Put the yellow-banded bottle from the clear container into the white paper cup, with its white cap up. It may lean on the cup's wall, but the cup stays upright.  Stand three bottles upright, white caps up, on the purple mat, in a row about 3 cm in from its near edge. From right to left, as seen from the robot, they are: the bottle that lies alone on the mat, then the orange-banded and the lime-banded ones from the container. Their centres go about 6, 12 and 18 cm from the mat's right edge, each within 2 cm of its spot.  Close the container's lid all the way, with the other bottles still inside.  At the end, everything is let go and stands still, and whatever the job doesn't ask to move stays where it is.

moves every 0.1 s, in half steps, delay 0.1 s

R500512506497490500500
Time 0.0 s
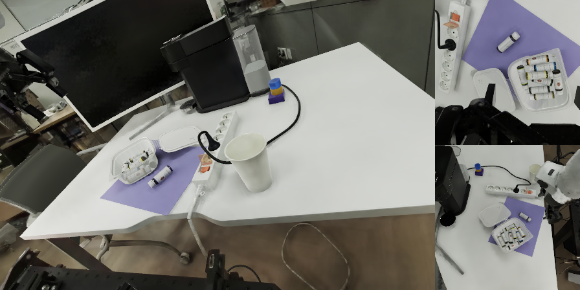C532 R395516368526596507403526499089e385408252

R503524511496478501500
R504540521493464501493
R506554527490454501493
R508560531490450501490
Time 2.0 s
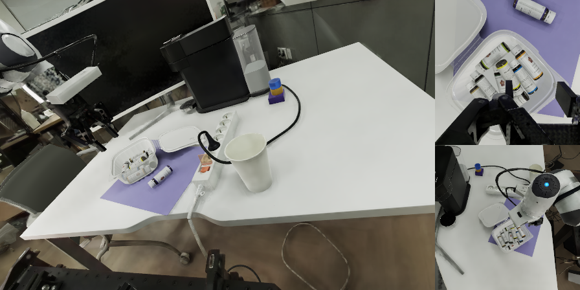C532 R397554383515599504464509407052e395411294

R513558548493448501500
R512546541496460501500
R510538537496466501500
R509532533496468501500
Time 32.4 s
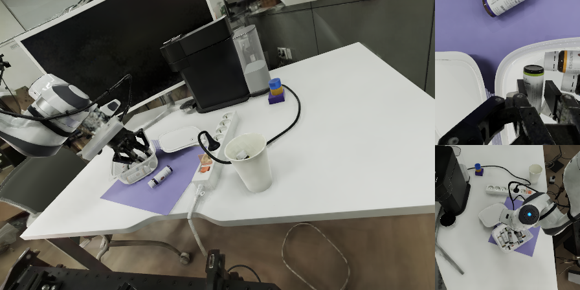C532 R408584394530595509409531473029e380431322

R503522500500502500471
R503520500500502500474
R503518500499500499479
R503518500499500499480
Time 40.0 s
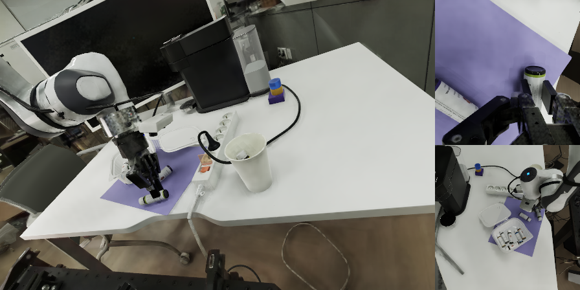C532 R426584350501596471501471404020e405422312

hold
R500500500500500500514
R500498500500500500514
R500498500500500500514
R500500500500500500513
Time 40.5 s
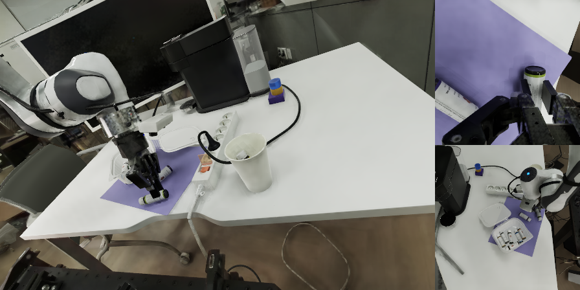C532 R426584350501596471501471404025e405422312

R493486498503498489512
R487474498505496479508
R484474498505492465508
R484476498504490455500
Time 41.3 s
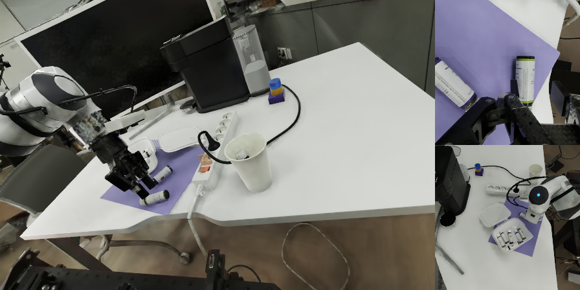C532 R421580350530592474501473404043e394419309

R494500503524492450500
R496502504527492453500
R503504506522496465500
R504506507522496465500
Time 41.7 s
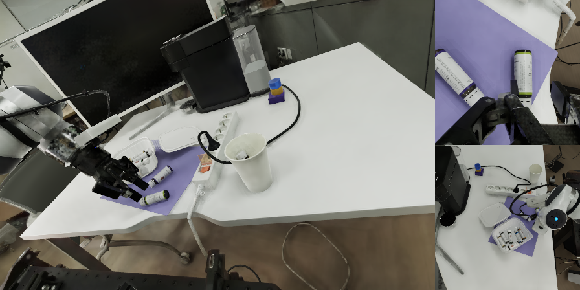C532 R418579349551585485500483401043e385419308

R505506511524496464500
R508506512521494469500
R503508511519494471500
R505508511519494471500
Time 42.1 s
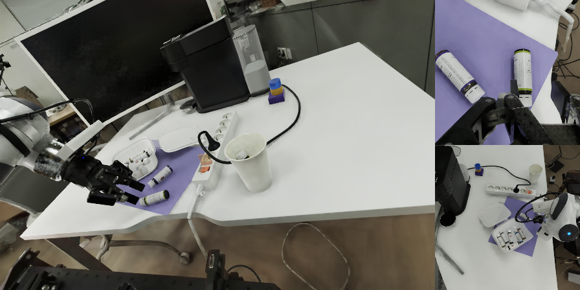C532 R416579348562578494500493400043e378420308

R510506513516496476500
R512506516512496483500
R514506517506496489500
R518504519504496493500
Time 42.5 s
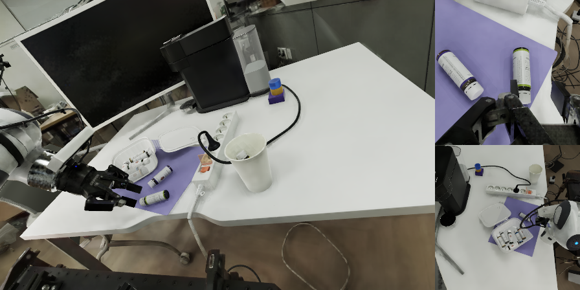C532 R415579347568573499500498400043e374422308

R516504520504498493500
R516504520504498493500
R511504517503498494500
R507506513502498496500
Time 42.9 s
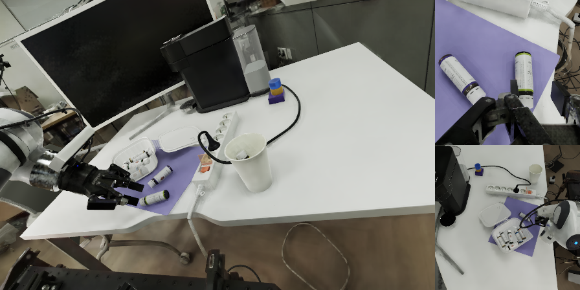C532 R417579349569572500501500400043e373422309

R503504509
R500502503
hold
hold
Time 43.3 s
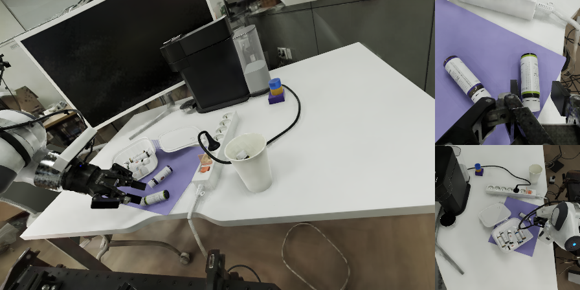C532 R417580350571571501501500400043e372424310

hold
hold
hold
hold
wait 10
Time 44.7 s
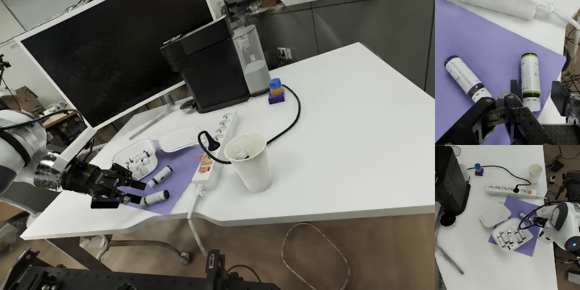C532 R417580350571571501501500400043e372424310

hold
hold
hold
hold
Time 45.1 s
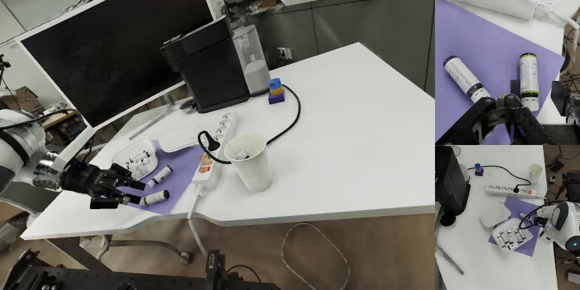C532 R417580350570571501501500400043e372423310

R506516500
R508530500
R511542500
R511556500
R507552504
R503546509
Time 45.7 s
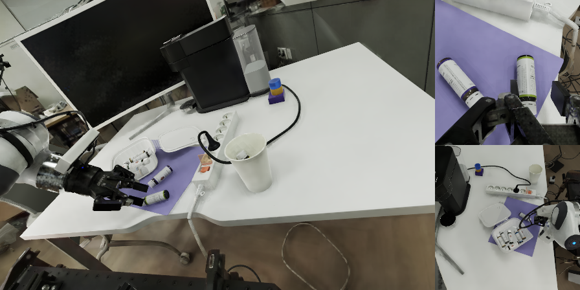C532 R419582348571571500501500400043e372425311

R500536511
R497530511
R495526513
R494524511
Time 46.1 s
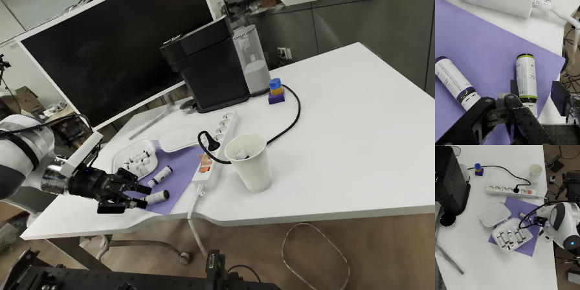C532 R420584348571570500501499400043e370427314

R497522508501498501460
R498516504500500500460
R500510503500500500460
R499504501500500500469
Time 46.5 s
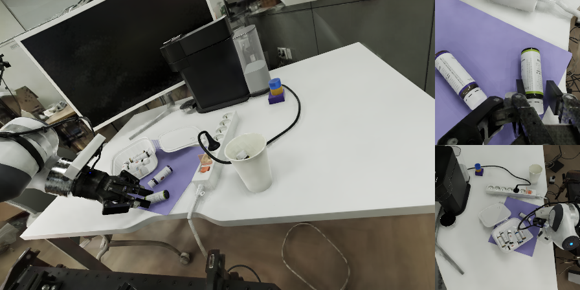C532 R419586349571571501501500400027e369429315

R499500501500500500477
R499500501500500500478
R497472500501502510478
R496444501501502521490
R489436505496506537490
R483430502490508548490
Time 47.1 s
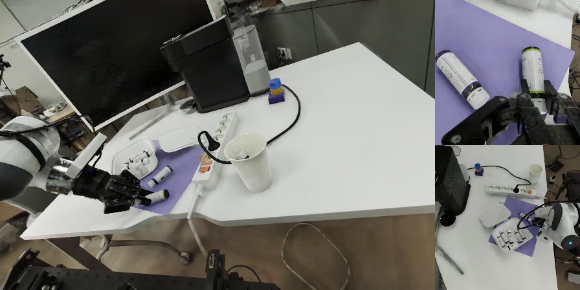C532 R419586351568573501501501400022e371428315

R479434498486512552490
R475442494483512555490
R466450491482512553490
R461458491482510553490
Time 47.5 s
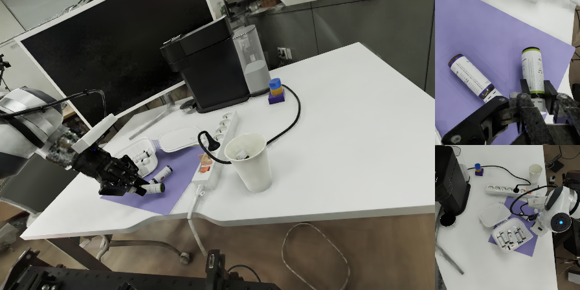C532 R417580354549587492494494400022e384420309

R458462493483508555490
R458464493486506555490
R460464496490506556490
R463464499493506556490
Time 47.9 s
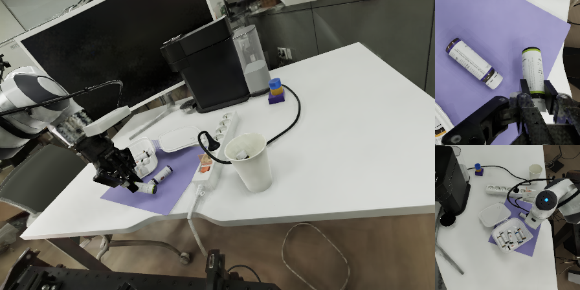C532 R412577355524596482489485402022e392417305

R465464501497506555490
R463464502500504555490
R460464502506504555490
R458464502509504555490
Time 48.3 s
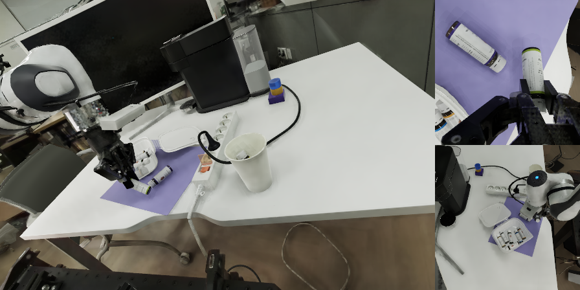C532 R410575357500598481488481403022e397416304

R456466503516504554490
R457466505520504553490
R456466506523504553490
R455464507526506553490
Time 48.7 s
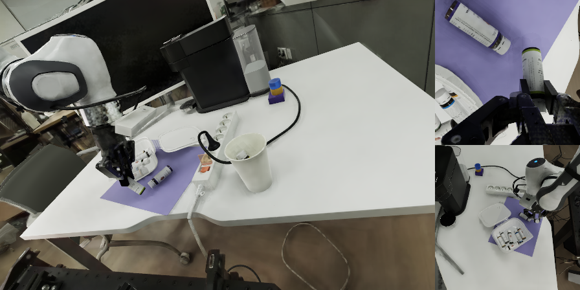C532 R406573359472595489487485402022e401415303

R454464510527506552490
R456466514528506553490
R457470516530506552490
R459476517528506550490
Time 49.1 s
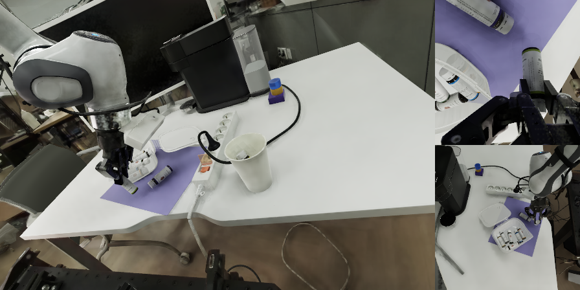C532 R402570360450587501484492402022e405416302

R466498516523504542490
R471512513516502532490
R476520512514500523490
R476520512509498519490
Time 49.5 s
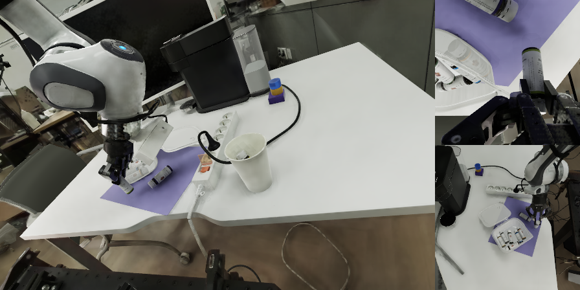C532 R400571361436577510480497402022e410418304

R476512512510498516490
R478508512510498513490
R480506514510498510490e524512508
R481504512508498509490e525510506
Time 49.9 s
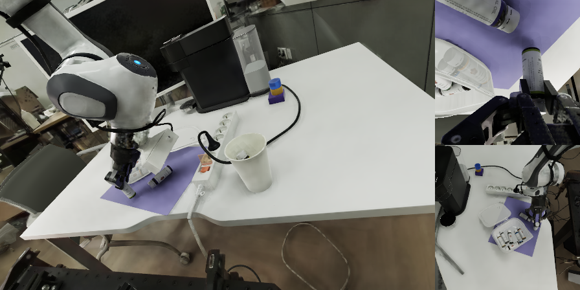C532 R399575361433573511481496402022e414421309

R484506510510498507490
R491504505508498503490
R491500503508498503490
R490496504507496502490
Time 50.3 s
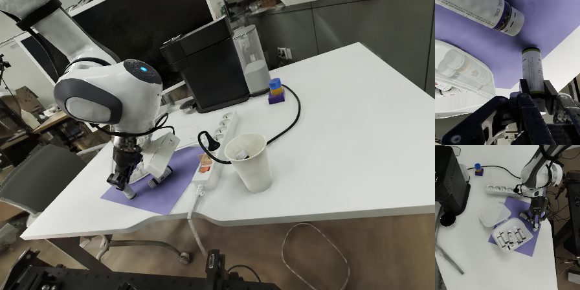C532 R398576362431572512480497402022e417423310

R487494504507496502490
R487494504507496502490
R489494503507498502490
R490494501507498502490
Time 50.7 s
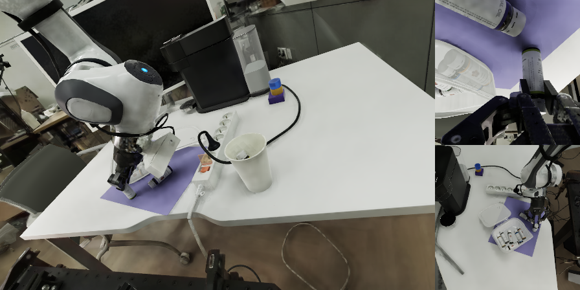C532 R398577362431571512481498402022e417423310

R493494501
R493496498
R493496496
R493496496
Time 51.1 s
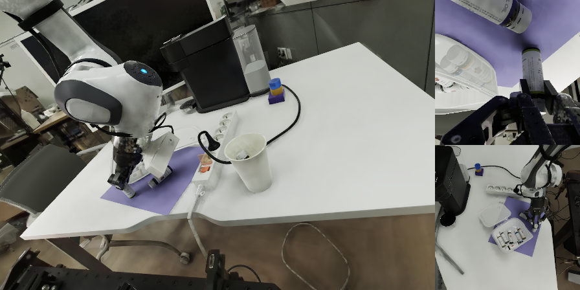C532 R397576363431571513482500402022e417423310

R496496496
R497494497
R497494500
R499494501
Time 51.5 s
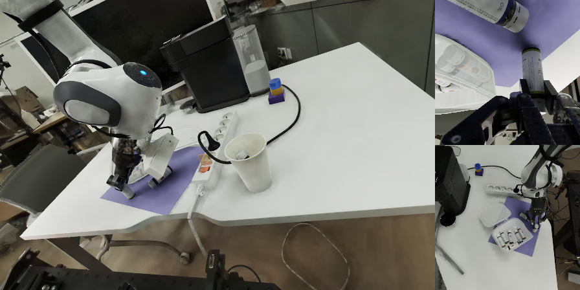C532 R397577362430571513482500402022e417423310

R500494500
R501494501
R503494500
R503496500
R503496500
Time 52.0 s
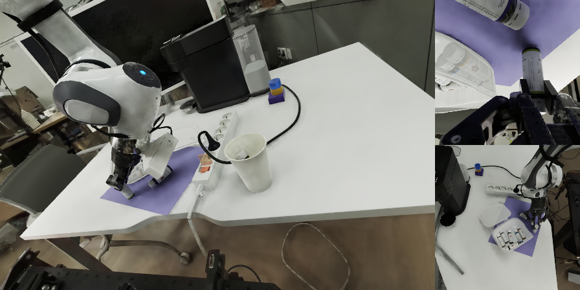C532 R397576362430570513482500402022e417423310

hold
hold
hold
hold
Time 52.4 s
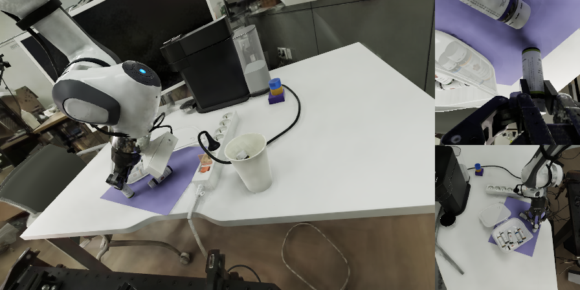C532 R397576362430570513482501402022e417423310

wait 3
R500500500497500500517
R500500500497500500517
R500500500497500500517
R500500500500500500510
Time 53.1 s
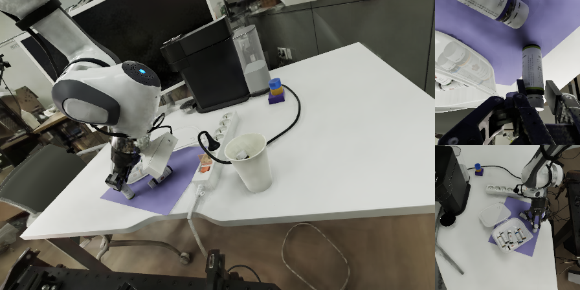C532 R397576362430570513481500402034e417423310

R509480497
R516458496
R517434495493506496500
R516416493489510491500
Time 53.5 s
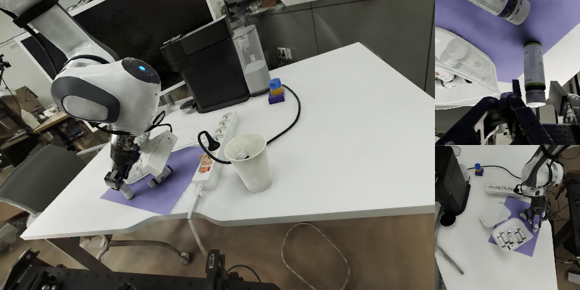C532 R398573363430570513481500402039e416421308

R512408492482520484500
R506406489476526478500
R507434487471532472500
R514466486468534469500
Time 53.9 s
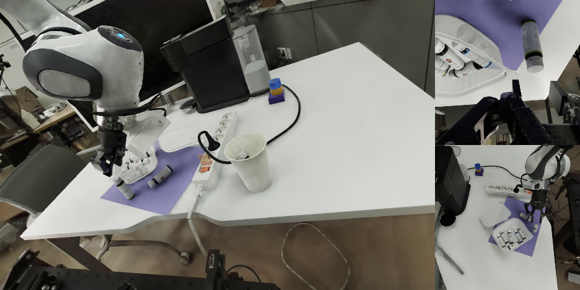C532 R399561364435575514471492405039e409414298

R520492486467536468500
R523508489467536468500
R524516494468536469500
R524516496468536469500
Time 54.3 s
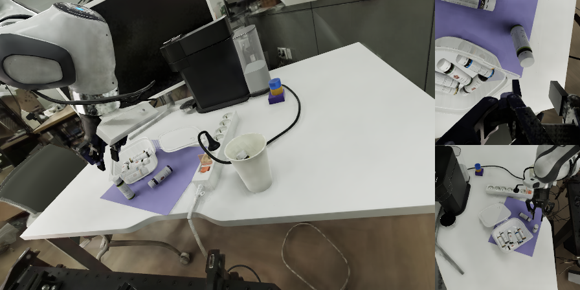C532 R401557363446584511454482413039e403410290

R524514499468536469500
R525512501468536469500
R524510502470538468500
R524510505471538470500
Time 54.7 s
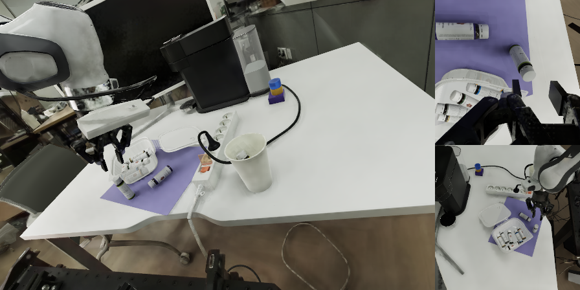C532 R404559362461592503435474429039e400410289

R521510508471536470500
R521510510472536471500
R521510513472536471500
R521512516472538471500
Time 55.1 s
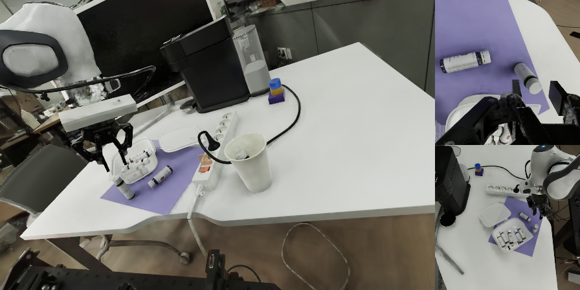C532 R407560360475596493419475447039e400410289

R521514516472540474500
R519518515474542475500
R521524516479544478505
R518528516484546480505
